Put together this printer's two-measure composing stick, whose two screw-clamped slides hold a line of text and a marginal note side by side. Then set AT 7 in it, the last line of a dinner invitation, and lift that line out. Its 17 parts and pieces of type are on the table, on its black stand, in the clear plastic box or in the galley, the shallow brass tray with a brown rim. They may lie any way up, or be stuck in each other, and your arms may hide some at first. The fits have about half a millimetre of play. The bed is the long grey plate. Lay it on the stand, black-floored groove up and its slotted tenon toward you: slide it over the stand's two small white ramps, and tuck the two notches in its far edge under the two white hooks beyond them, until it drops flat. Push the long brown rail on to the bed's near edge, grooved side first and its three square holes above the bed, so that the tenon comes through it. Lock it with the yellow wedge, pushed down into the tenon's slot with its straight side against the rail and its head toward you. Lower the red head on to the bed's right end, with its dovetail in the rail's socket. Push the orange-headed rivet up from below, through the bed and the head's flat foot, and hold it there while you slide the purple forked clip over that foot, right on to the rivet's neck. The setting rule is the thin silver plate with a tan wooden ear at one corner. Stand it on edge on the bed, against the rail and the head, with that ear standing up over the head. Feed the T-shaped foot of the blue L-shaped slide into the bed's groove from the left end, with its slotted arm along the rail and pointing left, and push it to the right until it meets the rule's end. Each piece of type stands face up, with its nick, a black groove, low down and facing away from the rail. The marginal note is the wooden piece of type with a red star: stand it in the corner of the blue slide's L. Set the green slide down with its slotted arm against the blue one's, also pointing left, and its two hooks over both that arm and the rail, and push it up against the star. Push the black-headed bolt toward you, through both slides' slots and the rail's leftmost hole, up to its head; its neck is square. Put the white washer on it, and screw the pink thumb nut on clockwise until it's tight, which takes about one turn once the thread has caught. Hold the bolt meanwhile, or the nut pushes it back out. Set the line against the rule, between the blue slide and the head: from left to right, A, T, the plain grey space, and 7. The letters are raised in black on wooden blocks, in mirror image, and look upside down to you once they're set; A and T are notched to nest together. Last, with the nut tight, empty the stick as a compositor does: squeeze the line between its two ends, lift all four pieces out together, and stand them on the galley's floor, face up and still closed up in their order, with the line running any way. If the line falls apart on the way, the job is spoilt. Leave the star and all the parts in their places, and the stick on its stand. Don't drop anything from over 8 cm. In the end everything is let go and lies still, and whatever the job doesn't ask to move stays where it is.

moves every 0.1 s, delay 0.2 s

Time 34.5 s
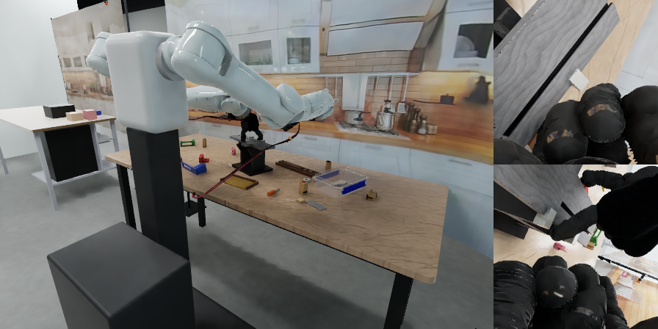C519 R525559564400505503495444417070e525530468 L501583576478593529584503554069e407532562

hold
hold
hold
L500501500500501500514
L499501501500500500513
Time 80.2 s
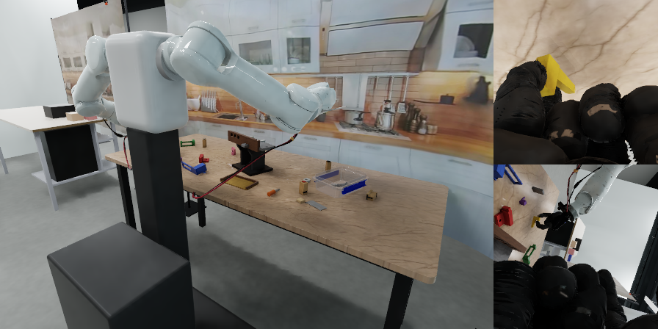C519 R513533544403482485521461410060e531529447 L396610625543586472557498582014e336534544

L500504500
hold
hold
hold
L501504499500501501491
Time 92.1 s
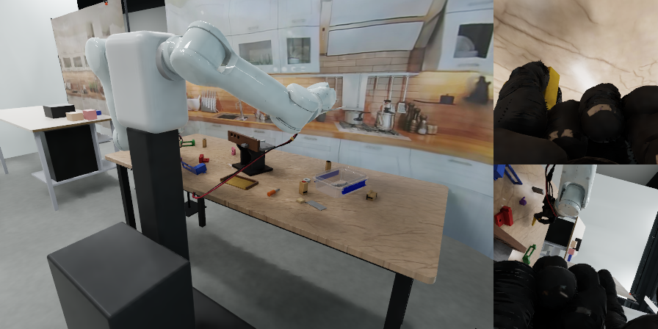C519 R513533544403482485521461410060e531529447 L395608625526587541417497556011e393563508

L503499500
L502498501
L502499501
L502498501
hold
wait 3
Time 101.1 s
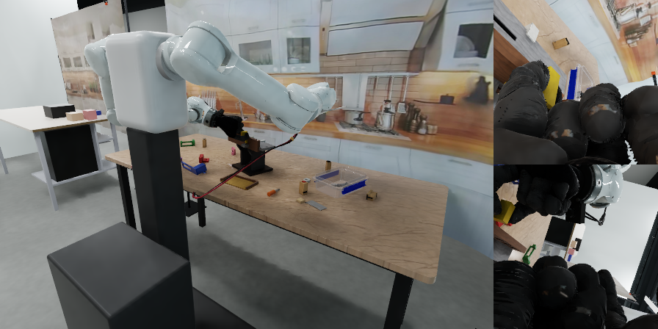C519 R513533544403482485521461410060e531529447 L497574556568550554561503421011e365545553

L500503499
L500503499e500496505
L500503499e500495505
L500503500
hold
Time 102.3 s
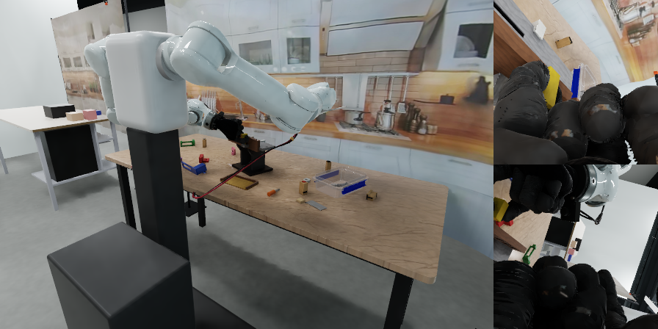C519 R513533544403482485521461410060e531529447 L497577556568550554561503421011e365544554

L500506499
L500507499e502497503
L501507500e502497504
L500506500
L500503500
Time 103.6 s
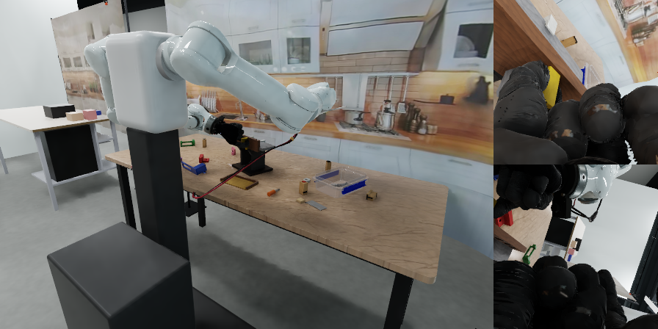C519 R513533544403482485521461410060e531529447 L498581556567549555562504421011e365544554

L500503500
L500503500
L500504500500500501494
L500503500e502497504
L500503500e501496504
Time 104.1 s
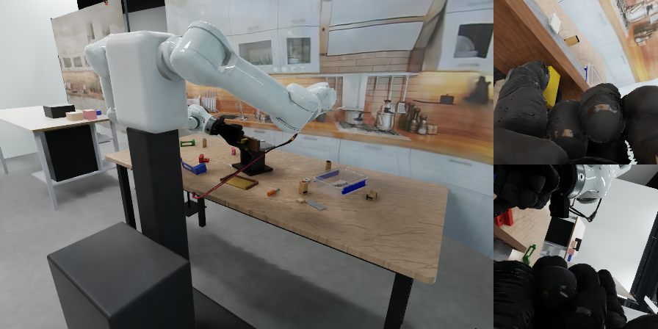C519 R513533544403482485521461410060e531529447 L498582556567550555562504421011e366544554

L499502500
L499502500
L498503500
L498503500
L499502500
L499502500
L499502500
L499502500
L499502500
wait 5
L499501500500500501517
L499501500500500501517
L499501500500500500509
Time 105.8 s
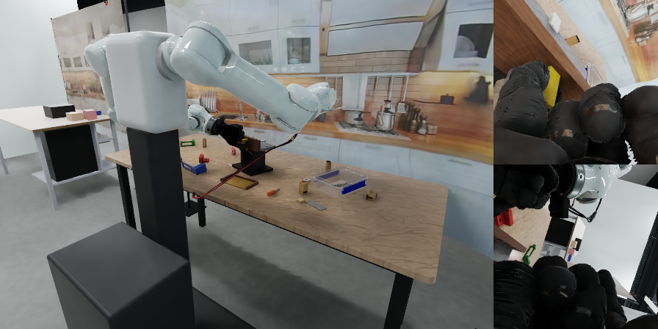C519 R513533544403482485521461410060e531529447 L498582556567550555562504421011e366544555

hold
hold
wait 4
L498498498
L497496497
L493490493
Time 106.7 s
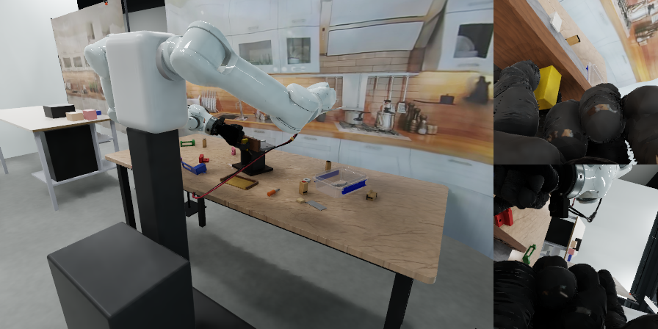C519 R513533544403482485521461410060e531529447 L498583556567550555562504421021e365543555

L491484490
L488474486
L485467484
L492476490
L500487497
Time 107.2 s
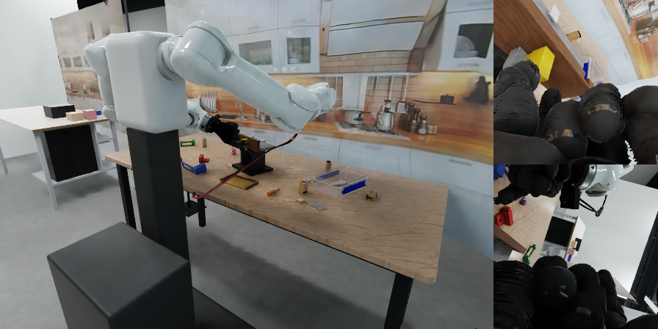C519 R513533544403482485521461410060e531529447 L490577550565552555562506422021e361541555

L503492500
L503492500
L503492500
L503494500
L502496500
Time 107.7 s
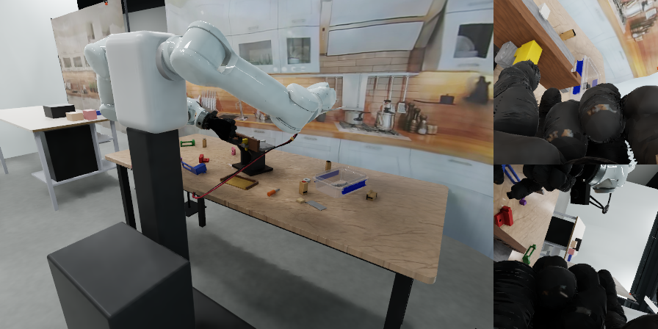C519 R513533544403482485521461410060e531529447 L490575549566551555562505421021e358540555

L501497500
L501498499
hold
hold
hold
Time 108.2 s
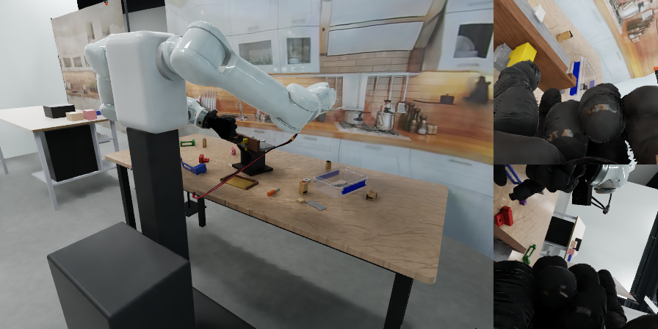C519 R513533544403482485521461410060e531529447 L490574550566551555562504422022e356540555

hold
L490505509497496501505
L480511519493492503505
L479513519494493503500
L479513519494492503500
L476515522492489504500
L479513519493491503500
L479513518492491504500
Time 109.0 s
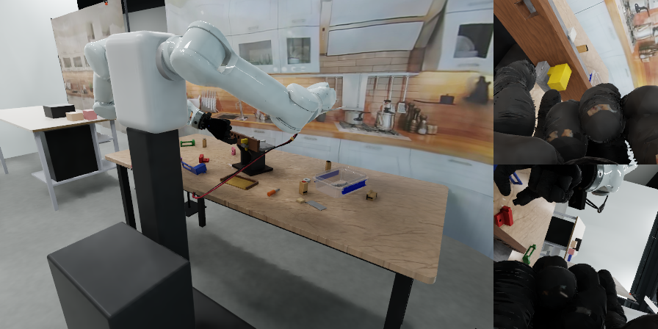C519 R513533544403482485521461410060e531529447 L481579559556560557573498432025e351537554

L476515522490488505500
L482511517494491504500
L482512517493491504500
L477514520489488504500
L483511516494491503500
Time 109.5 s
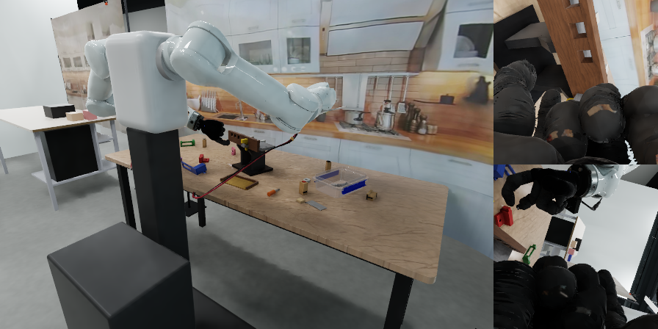C519 R513533544403482485521461410060e531529447 L472584567543572555584492446025e345535552

L483511516494491504500
L478514519490488505500
L484510516494492503500
L483510515494492503500
L478513520490488504500
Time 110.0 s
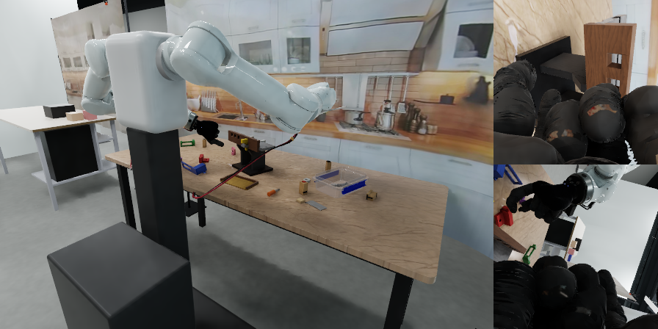C519 R513533544403482485521461410060e531529447 L463589576529581551592491463025e342533551

L483511517494491504500
L483510516494492504500
L478513519490489504500
L481511518494491503500
L481511517494492503500
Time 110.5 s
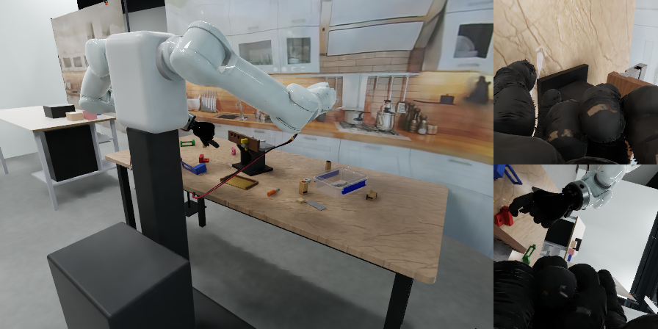C519 R513533544403482485521461410060e531529447 L454594584515590541598492482025e340531550

L480512517492491503500
L479512520494492504500
L486508513496495503500
L488507511497496502500
L489506510498497501500
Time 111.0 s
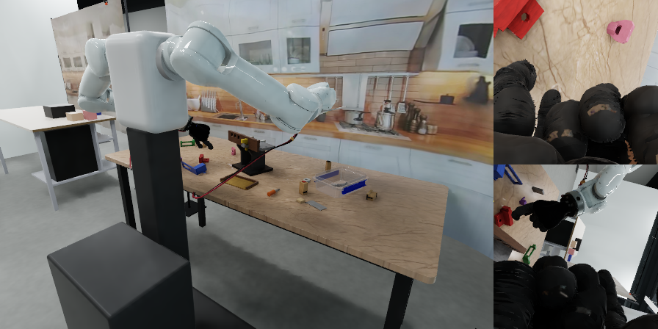C519 R513533544403482485521461410060e531529447 L446599592507594532600495495025e339530550

L489506509498497502500
L491505507498497502500
L493504506498498501500
L493504506498498501500
L493504506
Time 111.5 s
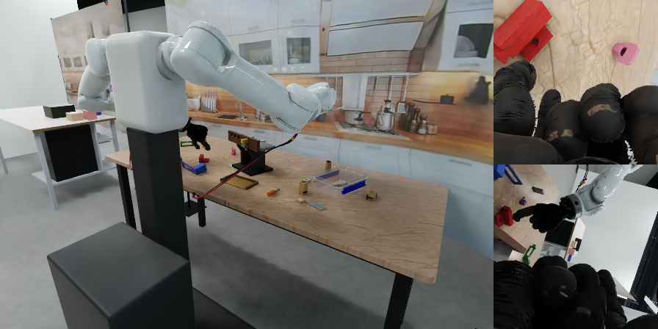C519 R513533544403482485521461410060e531529447 L442601595504596529600496500025e339530550

L494503506499498501500
L494503505
L496502504
L498501502
hold
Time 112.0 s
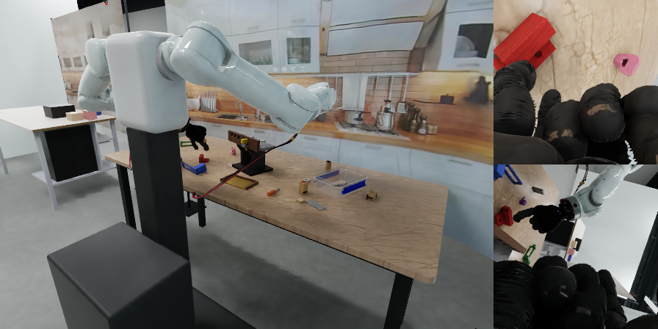C519 R513533544403482485521461410060e531529447 L440602597502596527600497502025e339530550

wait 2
L498501500
hold
L498511504
L498520507
L499520505
L500515503499499501500
L501513503
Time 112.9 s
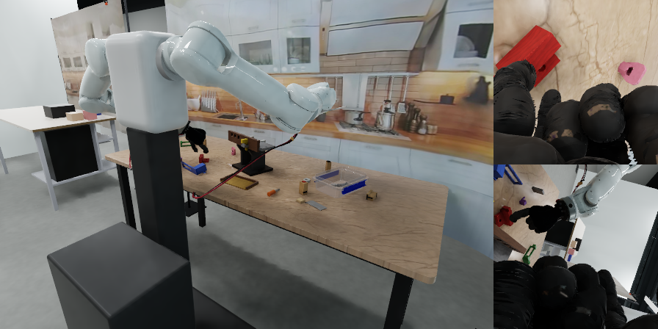C519 R513533544403482485521461410060e531529447 L439608599502596527600498502025e340532550

L501511503
L500507501
L500506501
L501507501
L501508501
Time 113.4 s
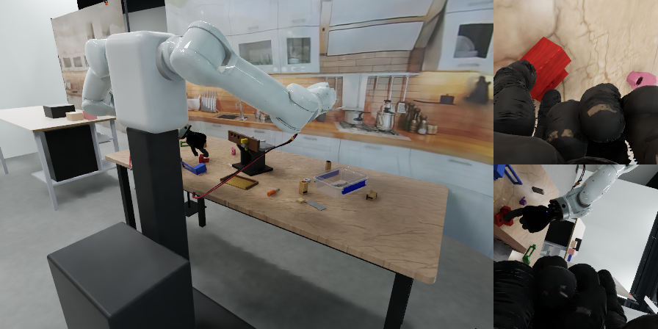C519 R513533544403482485521461410060e531529447 L439613601501596526600499503025e343534550

L501504500
L501504500
L501505501
L500504500500500500494
L500502500500500500494
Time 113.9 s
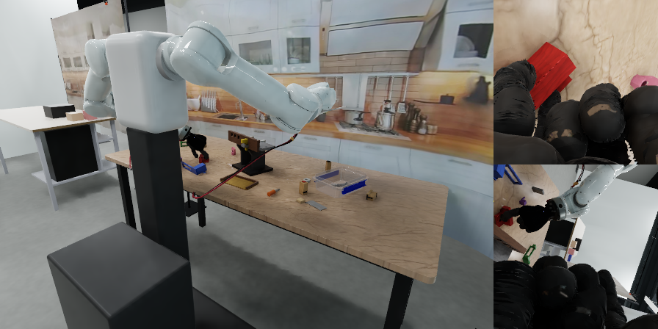C519 R513533544403482485521461410060e531529447 L439615602501596526600499503025e344535550

hold
hold
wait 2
L501500499500500500493
L501500500500500500493
hold
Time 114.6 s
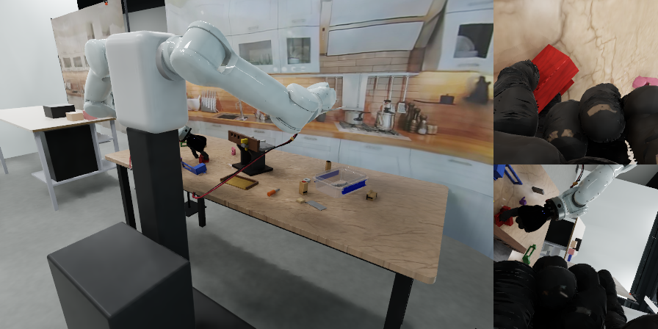C519 R513533544403482485521461410060e531529447 L439616602500596526600499503017e344536550

hold
hold
hold
L500500500500500500488
L500500500500500500488
L500500500500500500489
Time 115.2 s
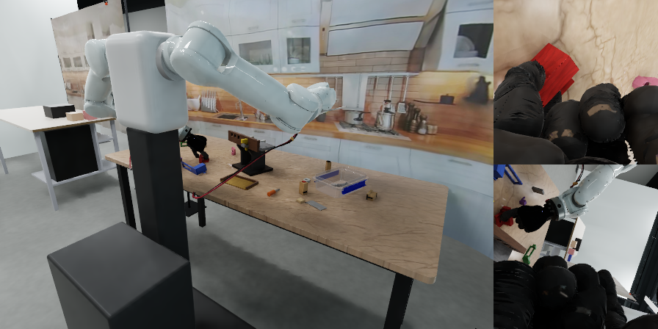C519 R513533544403482485521461410060e531529447 L439616602501596526600499503016e344535550

L500500500500500500489
L500500500500500500489
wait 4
L500491500
L500483500
L500477501
L499478500
L499487500
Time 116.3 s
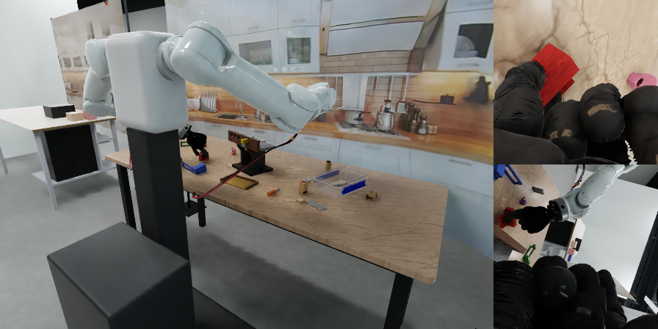C519 R513533544403482485521461410060e531529447 L439609601501597526600499503016e342534551

L499495500
hold
hold
hold
hold
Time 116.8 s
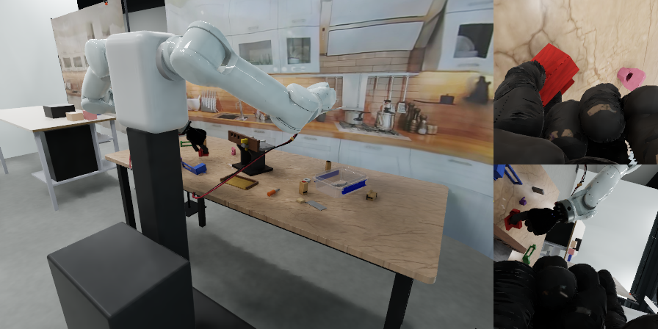C519 R513532544402482487519462410061e532528441 L439606601501597526600499502016e340530551

R499495490500506499500 L501486494500503500490
R497491481501513498500 L502473487500505500490
R497494478501511497500 L502474489501504500490
R495500481500509497500 L501475488501505500490
R496502484501511498500 L501471485500506500490
R496504482501512498500 L502466485501507500490
R496504487500507499500 L501479492501505500490
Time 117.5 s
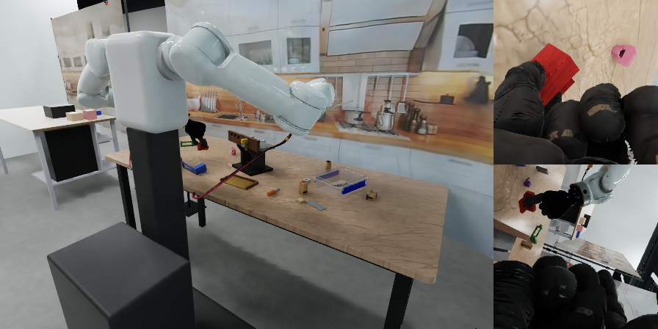C519 R512529537401486507499464407061e532524425 L440594594503597526600498494016e337525552

R496508489499506499509 L501480492501505500490
R498510491501511498509 L501473487500506500490
R497512488501512497500 L502466485501508500490
R496510491499506498500 L501478492501505500490
R496510492499506499500 L503479492501505500490
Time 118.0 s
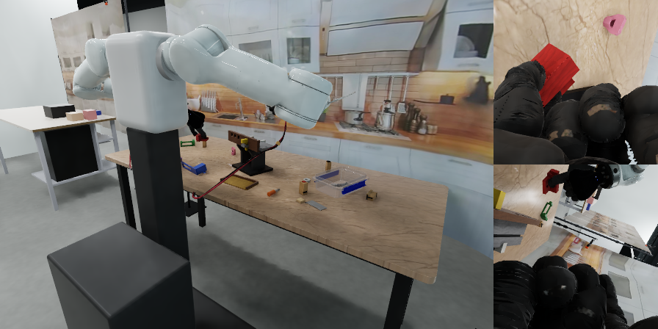C519 R511533532404489526479467408068e530516411 L440580588505597526599499483016e333517554

R498510494501511498500 L505473486500508500490
R496515491500512498500 L507466485501509500490
R495511493499506499500 L505479492501505500490
R495512493499506499500 L512483491501505499490
R498512494501511498500 L519482485500508500490
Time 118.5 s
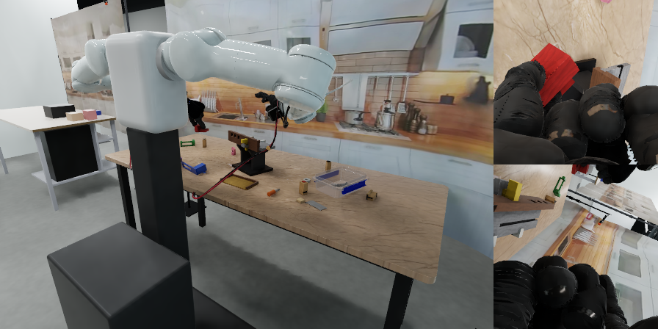C519 R510537529409492540465468412068e529505403 L443568582508596525596499472016e334513556

R495517491500512498500 L526477481500510499490
R494517492500511499500 L532482484501510498490
R494516492500511499500 L536489485501510498490e531518515
R496516493500512499500 L537494486500509498490e533512517
R496511495500507500500 L522495493500506499490
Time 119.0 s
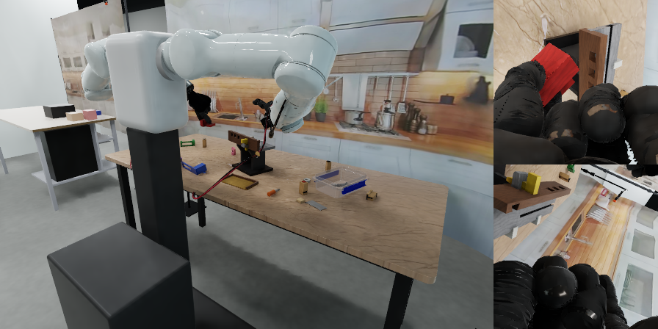C519 R511543526420494559444473422068e528499401 L455562573511596524590500457016e343521559

R495512495500507500500 L523497493500506499490
R498514494501511498500 L530500491501508500490
R495518493500511499500 L536500486500510500490e536502516
R495512496500506500500 L524499492499506499490e520490514
R495512495500507500500 L523498495501505499490
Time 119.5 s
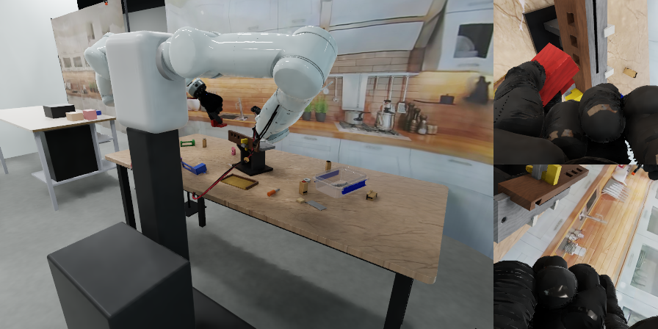C519 R510550524432496573429476433068e528501400 L469562568515597522583500445016e357526565

R498516493501511499500 L529500492501507500490
R495521492501511500500 L535500486500509500490
R496514495500507500500 L523499491500506500490e522488511
R497507498 L523499492500506500490e522484512
L529501494501507500490
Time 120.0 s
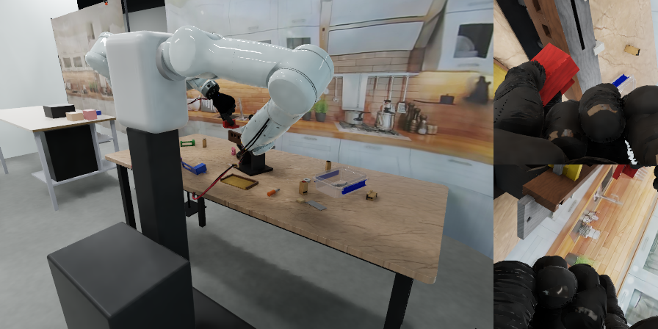C519 R509556521444496583420479444068e526507400 L481562563518596519576499435016e371526570

L536500489500508500490
L522500491500505500490
L522499492500505500490e522483507
L529501490500506500490e531478507
L535500490502507500490
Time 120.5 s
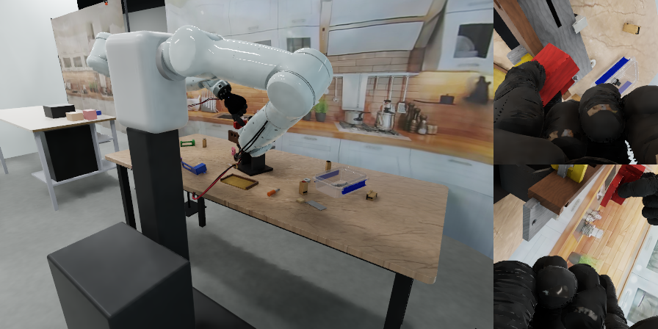C519 R509557521444496583420479445068e526508400 L494562558519597517569499427016e385521573

L523500494501504500490
L522501493500504500490
L526504492500505500490e529480500
L527503490501505500490e530477499
L521502496503503500490
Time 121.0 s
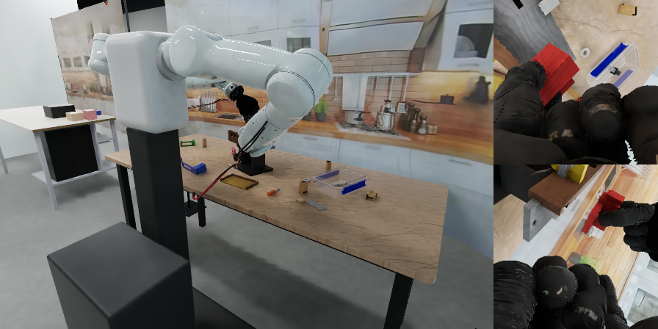C519 R509557521444496583420479445068e526508400 L508563553521597514561498421016e398515573

L514501497501502500490
L508506497
L506509499e508490500
L505510498e507489500
L503508501501501500490
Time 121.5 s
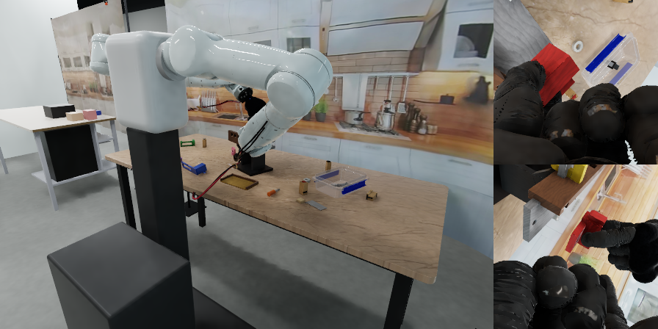C519 R509557521444496583420479445068e526508400 L514566551522597515559499419016e407510572

L503506500
L503507500
L504508499501501500490
L503507499e507494499
L502504499e504494500
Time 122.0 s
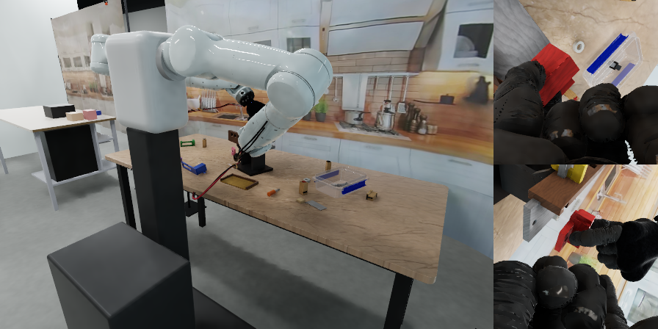C519 R509557521444496583420479445068e526508400 L516569551522596515558500418016e409508572

hold
hold
hold
L501502500
L500504500
L500505499
